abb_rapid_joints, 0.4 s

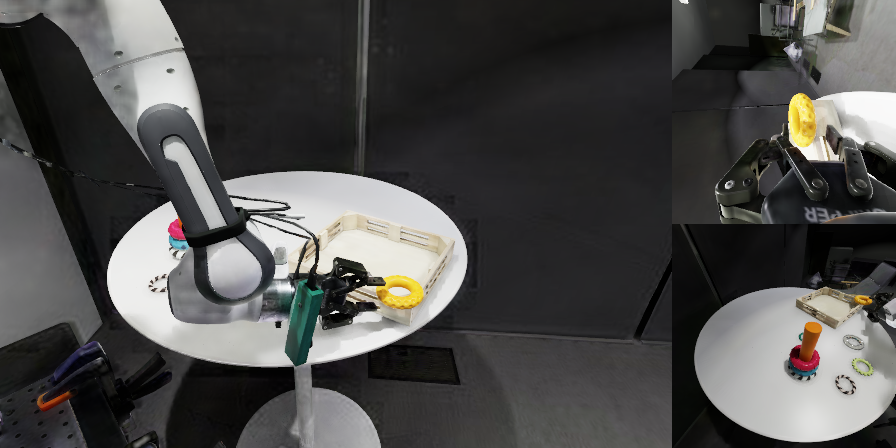R joints 20 40 -22 -132 -153 119 100, 618 -136 74, 88 -43 -23, -20 10 -97, 53. Camera 189 -478 520, 61 63 -48, 72 -69 0
MoveAbsJ [20.3,40.3,-21.5,-132.2,-153.0,118.5,100.0], vmax, fine, tool0;
g_MoveTo 53.1;

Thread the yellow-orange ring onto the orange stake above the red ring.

MoveAbsJ [20.2,42.2,-22.0,-129.6,-153.3,119.5,100.3], vmax, fine, tool0;
g_MoveTo 52.8;
